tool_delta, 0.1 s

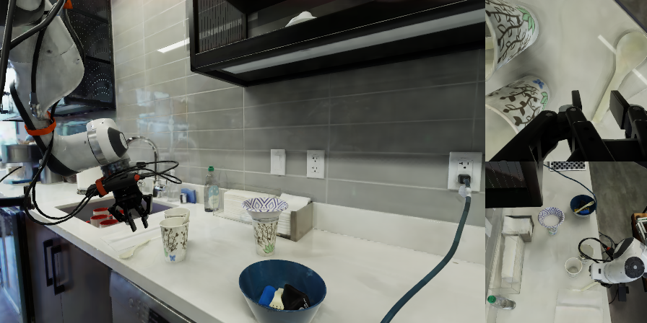R -335 275 740, 27 96 7, -96 27 -9, 36. Camera 359, 0 9 100, 100 1 0

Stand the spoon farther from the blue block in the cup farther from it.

R497527522493484531499
